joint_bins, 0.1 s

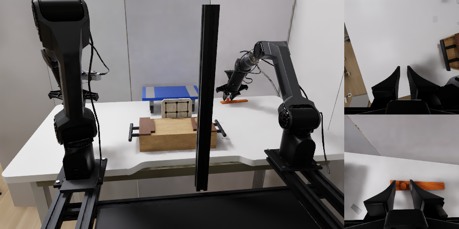R joints -1 138 -105 8 30 -16, 579 -296 26, 50 8 -86, 16 -99 0, 33. L joints 23 70 -33 -19 43 51, 227 351 130, 33 -9 -94, -26 -97 0, 17. Camera -617 126 475, 91 -10 -40, -11 -99 0

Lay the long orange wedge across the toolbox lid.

128 128 128 129 128 129 75 128 128 128 128 128 128 44
